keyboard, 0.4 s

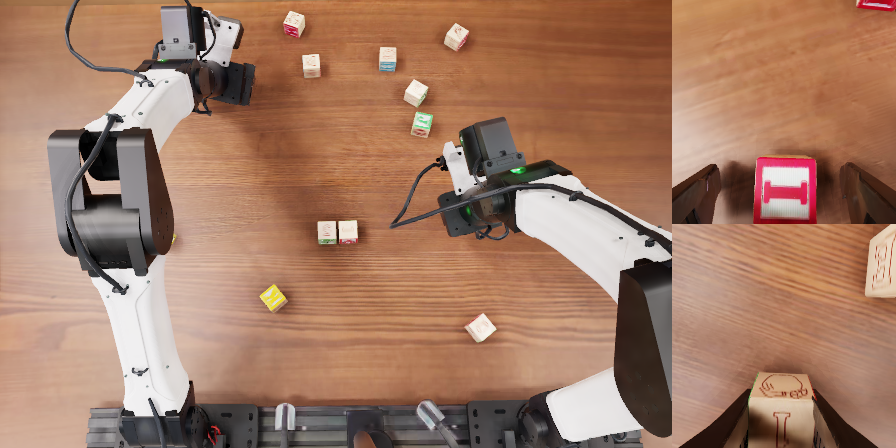R 192 766 261, -8 97 22, 96 1 29, 31. L -197 769 523, 17 80 58, 96 0 -27, 74. Camera 787, -1 95 30, 100 1 0

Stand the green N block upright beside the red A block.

R> a2 r22 w4 i1 x31
